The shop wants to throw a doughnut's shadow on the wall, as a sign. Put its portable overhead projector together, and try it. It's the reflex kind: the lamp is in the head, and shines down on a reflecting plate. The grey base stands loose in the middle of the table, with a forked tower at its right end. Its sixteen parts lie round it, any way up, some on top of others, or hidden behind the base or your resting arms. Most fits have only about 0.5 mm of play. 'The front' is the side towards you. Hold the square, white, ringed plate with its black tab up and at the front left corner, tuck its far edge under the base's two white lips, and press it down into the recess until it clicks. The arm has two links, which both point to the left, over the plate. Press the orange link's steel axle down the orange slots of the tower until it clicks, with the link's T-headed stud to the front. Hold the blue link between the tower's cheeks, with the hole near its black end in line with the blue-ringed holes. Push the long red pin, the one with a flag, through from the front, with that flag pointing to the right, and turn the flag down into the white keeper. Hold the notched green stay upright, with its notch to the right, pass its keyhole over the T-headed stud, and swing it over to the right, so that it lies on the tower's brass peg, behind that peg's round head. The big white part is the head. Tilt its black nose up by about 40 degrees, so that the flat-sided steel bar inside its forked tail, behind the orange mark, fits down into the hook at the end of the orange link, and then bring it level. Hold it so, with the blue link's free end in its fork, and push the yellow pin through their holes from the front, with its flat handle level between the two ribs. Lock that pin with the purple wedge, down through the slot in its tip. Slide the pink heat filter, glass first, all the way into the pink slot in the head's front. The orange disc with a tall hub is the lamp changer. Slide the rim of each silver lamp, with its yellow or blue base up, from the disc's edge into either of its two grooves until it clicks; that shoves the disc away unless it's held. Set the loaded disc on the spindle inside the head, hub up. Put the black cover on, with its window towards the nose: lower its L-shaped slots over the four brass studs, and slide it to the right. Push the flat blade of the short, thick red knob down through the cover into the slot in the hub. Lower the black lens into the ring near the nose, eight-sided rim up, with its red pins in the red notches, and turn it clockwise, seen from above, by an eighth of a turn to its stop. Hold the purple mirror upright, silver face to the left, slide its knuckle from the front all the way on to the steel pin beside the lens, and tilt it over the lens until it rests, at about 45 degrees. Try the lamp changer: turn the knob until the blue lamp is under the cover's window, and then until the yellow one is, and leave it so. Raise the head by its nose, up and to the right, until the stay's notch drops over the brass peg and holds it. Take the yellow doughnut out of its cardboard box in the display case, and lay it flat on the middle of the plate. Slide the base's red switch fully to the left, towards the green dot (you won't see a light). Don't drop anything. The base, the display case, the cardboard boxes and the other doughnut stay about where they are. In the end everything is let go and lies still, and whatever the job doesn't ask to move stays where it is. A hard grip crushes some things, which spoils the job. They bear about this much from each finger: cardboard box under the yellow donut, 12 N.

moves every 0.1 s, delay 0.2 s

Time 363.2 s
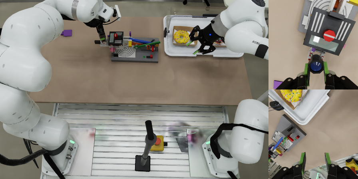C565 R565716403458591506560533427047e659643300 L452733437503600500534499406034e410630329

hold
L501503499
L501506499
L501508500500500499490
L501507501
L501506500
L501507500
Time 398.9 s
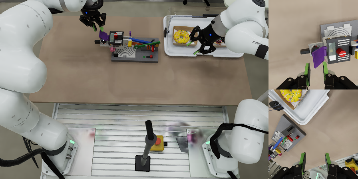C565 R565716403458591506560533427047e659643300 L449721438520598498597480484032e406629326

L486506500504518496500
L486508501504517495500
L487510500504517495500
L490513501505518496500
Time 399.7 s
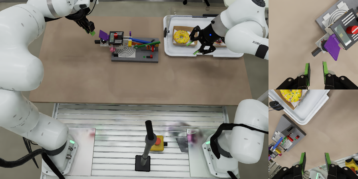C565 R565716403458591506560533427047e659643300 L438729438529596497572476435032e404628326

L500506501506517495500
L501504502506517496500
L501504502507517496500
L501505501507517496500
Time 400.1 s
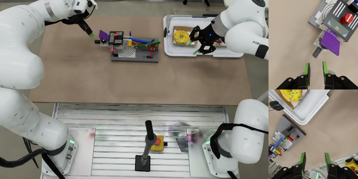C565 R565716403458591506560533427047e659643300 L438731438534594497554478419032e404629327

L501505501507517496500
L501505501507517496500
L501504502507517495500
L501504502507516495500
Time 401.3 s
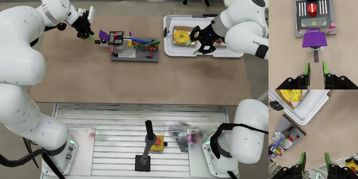C565 R565716403458591506560533427047e659643300 L439735438545589496494499400032e404630330

hold
L505509500
L508516500
L510520501
L506511501
L504506501
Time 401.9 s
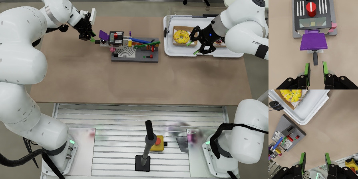C565 R565716403458591506560533427047e659643300 L441739438545589496494498400032e405630331

L504507500
L505510500
L505509501
L504506501
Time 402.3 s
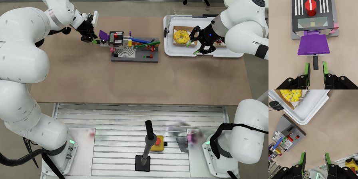C565 R565716403458591506560533427047e659643300 L443743437545589496494498400032e406631333

L503506501
L504508501
L503506501
L502503501
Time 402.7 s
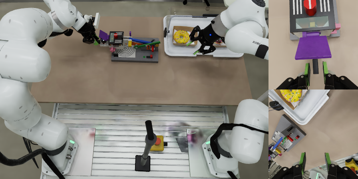C565 R565716403458591506560533427047e659643300 L445746437545589496494498400032e407631334

hold
hold
hold
L500500500501500500468
L500500500501500500468
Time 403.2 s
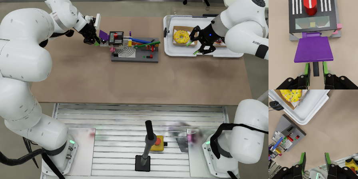C565 R565716403458591506560533427047e659643300 L445746438545589496494499400032e407631334

L500500500500500500470
L501500500500500500480
L501500500500500500487
L500500500500500500487
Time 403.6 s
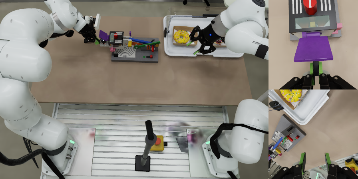C565 R565716403458591506560533427047e659643300 L445747438545589497494499400013e407631334

L501495500500499502487
L502491500501499503490
L504482500501500504490
L506478500501500504490
L510475499
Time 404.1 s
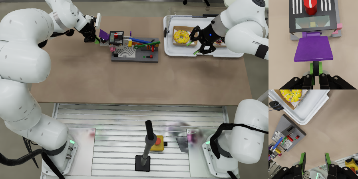C565 R565716403458591506560533427047e659643300 L445744438542591498495500400013e407630332

L513476499
L516478499499500498490
L517481499
L518482499
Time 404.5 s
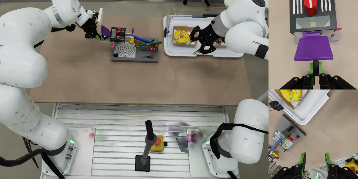C565 R565716403458591506560533427047e659643300 L449735438540592498494500400013e406629329

L519482498
L520484498500499499490
L520485499
L518488499
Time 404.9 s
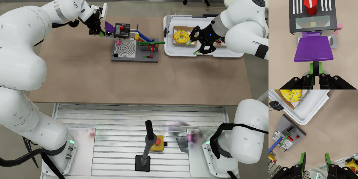C565 R565716403458591506560533427047e659643300 L456728437541591498495500400013e406629327

L516490500
L512493500
L506496500
L506497500
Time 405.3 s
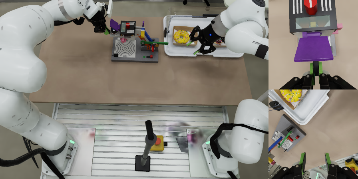C565 R565716403458591506560533427047e659643300 L462724437542591498495500400013e407629326

L506497500
L508496500
L508497500
L507497500
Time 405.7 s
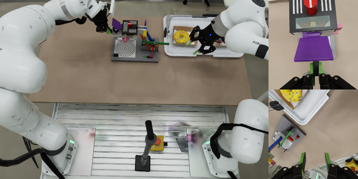C565 R565716403458591506560533427047e659643300 L465723436542591498495500400013e407629326

L507497500
L504498500
hold
hold
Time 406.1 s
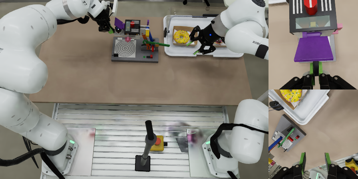C565 R565716403458591506560533427047e659643300 L467722436542591498495500400013e407629326

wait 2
L497501501
L496503501500500498490
L495505500
L496505500
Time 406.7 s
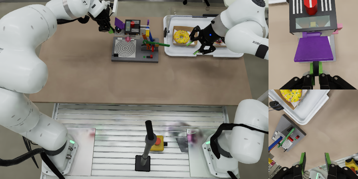C565 R565716403458591506560533427047e659643300 L466722436542591498495500400013e407629326

L496503500501500498490
L495503500
L494503500
L500500500
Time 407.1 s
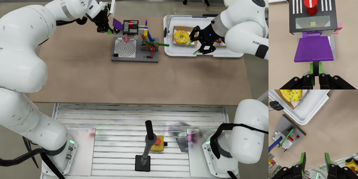C565 R565716403458591506560533427047e659643300 L465724436544590498495500400013e407629327

hold
hold
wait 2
L500500500500500500514
L500500500500500500513
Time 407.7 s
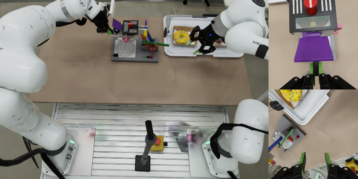C565 R565716403458591506560533427047e659643300 L465724436544590498495500400013e407629327

L500500500500500500513
L500500500500500500506
hold
hold
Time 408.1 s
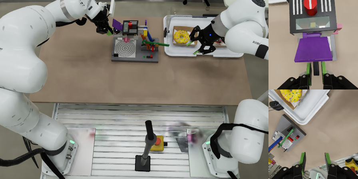C565 R565716403458591506560533427047e659643300 L465724436544590498495500400026e407629326

R501501501503497499500 L498498500
R501502503505493498500 L496494500
R500503505508489497500 L495491500
R500504507510485496500 L495491499
R501504508510485495500 L495491498
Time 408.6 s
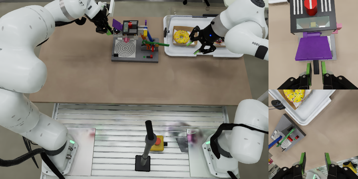C565 R566717404460591508566535433047e659643300 L464723436544590498495500400026e407629326

R501504508509485495500 L494490496
R501503509510485495500 L492488495
R500504509510484495500 L492489495
R501505508509484495500 L493492493
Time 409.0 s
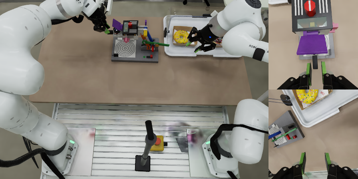C565 R566718407465593513583537459047e660644302 L462718435545590498495500400026e405628323

R501505508509485495500 L495494491
R501504509509485495500 L495496489500501500500
R500503508509485494500 L495498488
R500504508508484494500 L495499489500501501500
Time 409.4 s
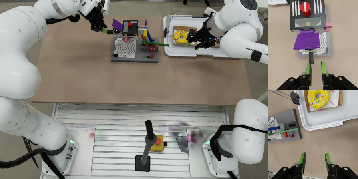C565 R567720410469593517592534481047e660644305 L460715433544590498495500400026e403627320

R501504509508484494500 L496499489
R501504509508484494500 L497499489501501500500
R501504508508485493500 L498500489
R500504508508485493500 L497500489
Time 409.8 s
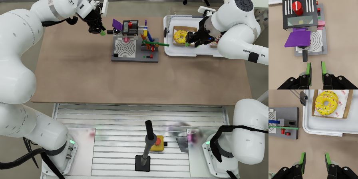C565 R567721413473594521596526508047e659644307 L458715428544590498494500400026e401626316

R500504509508484493500 L498500490500501501500
R501503509507484493500 L498500491
R501503508507485493500 L498500491
R501503508507485492500 L497501491501501500500
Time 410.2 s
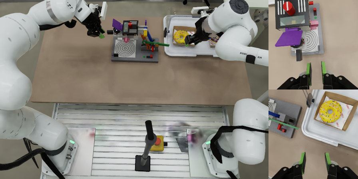C565 R567722416478594525594513533047e659643309 L457715424543590498493501400026e400626312

R501504508507484492500 L497501491
R501504509506484492500 L498500492
R500504509506484493500 L498500492
R500502505504491496500 L498500496
